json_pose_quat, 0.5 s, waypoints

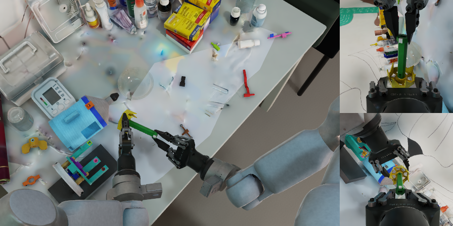R 438 -155 141, 94 30 -18, 34 -62 71, 22. L 525 -105 143, 83 -48 -27, -15 27 -95, 63. Camera 126 24 1280, 28 -21 -94, -59 -81 0
{"right": {"position": [0.438, -0.155, 0.141], "rotation": [0.157, 0.652, 0.407, 0.621], "gripper": 0.022}, "left": {"position": [0.525, -0.105, 0.143], "rotation": [0.342, -0.341, 0.721, -0.497], "gripper": 0.063}}

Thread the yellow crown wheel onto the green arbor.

{"right": {"position": [0.438, -0.156, 0.140], "gripper": 0.000}, "left": {"position": [0.501, -0.119, 0.142], "rotation": [0.339, -0.341, 0.722, -0.497], "gripper": 0.022}}
